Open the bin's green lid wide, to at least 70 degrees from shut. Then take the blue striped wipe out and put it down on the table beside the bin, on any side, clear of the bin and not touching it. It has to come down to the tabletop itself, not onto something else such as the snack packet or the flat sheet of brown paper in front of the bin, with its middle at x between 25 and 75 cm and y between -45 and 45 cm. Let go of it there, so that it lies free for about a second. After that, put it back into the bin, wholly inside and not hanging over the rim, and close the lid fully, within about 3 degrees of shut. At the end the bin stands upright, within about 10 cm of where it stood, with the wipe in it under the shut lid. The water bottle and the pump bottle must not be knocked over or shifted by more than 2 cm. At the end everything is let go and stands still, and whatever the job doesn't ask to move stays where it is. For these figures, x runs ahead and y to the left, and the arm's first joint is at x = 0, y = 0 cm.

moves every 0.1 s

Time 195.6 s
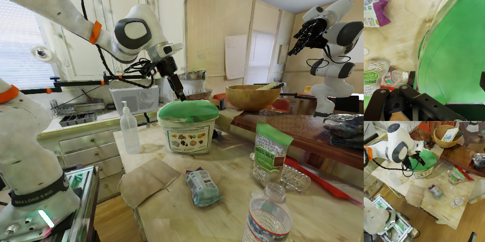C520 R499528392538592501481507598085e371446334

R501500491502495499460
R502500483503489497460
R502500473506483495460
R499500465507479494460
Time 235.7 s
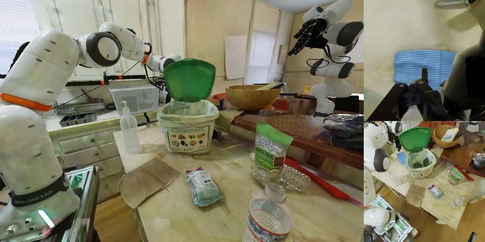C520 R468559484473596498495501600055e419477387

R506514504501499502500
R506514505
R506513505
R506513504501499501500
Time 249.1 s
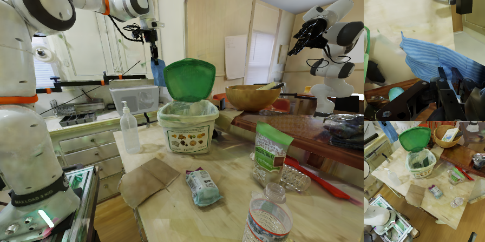C520 R460485476509599515468489594012e400454365

R503497503
R502497502
R501498501
hold
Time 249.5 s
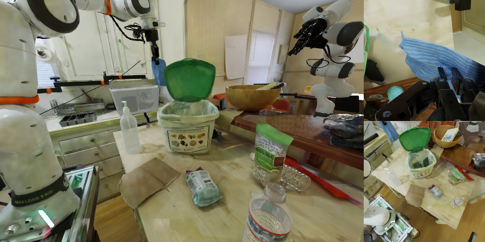C520 R461485477508599515468489594012e401454367

hold
hold
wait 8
R494501488500497500490
R489501477499494500490
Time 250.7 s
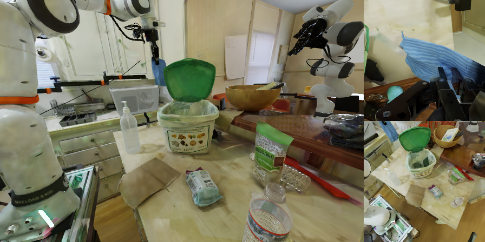C520 R461485476508599515467489594012e400454366

R483501464499491500490
R478500455499489499490
R475500450500487499490
R479501460501490499490
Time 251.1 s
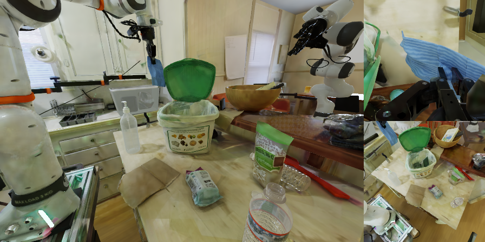C520 R456484466507599512456492590012e395450358

R479503460501490499490
R481505459501489499490
R480505455501488499490
R485504463502490500490
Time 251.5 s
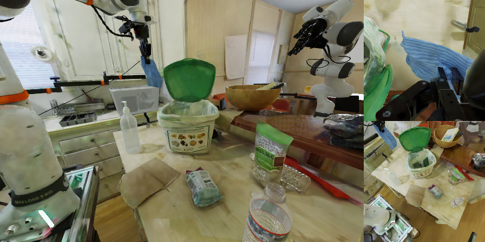C520 R451485455506599510447494584012e388447347

R490504460503490500490
R495504456503488499490
R499505451502487499490
R499504461503489499490
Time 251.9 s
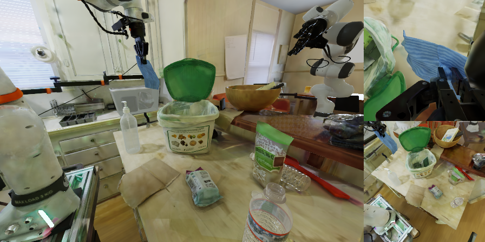C520 R449486442505599509437496578012e382445338

R504505462503489500490
R510506461503488500490
R516507458502487500490
R514505466502490500490
